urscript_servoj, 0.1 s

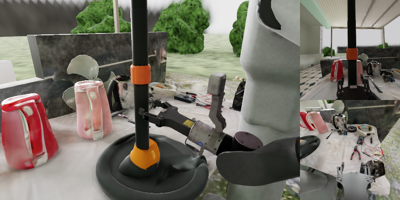R joints -71 6 61 -115 36 3 59, 132 -455 202, 84 19 -51, 19 -98 -5, 69. L joints 62 19 2 -122 -7 -43 13, 273 247 257, 98 -3 20, -3 -100 2, 67. Camera -23 659 473, 55 -76 -35, -81 -59 -1
servoj([-1.2443, 0.1016, 1.0612, -1.9995, 0.6293, 0.0462, 1.0382]) # right
rq_move(5) # right
servoj([1.0804, 0.3269, 0.0318, -2.1268, -0.1291, -0.7420, 0.2185]) # left
rq_move(13) # left

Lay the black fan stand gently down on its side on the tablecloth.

servoj([-1.2410, 0.1031, 1.0175, -2.0395, 0.6157, 0.0198, 1.0717]) # right
rq_move(0) # right
servoj([1.1296, 0.4153, -0.0143, -2.1557, -0.2190, -0.7837, 0.1760]) # left
rq_move(12) # left
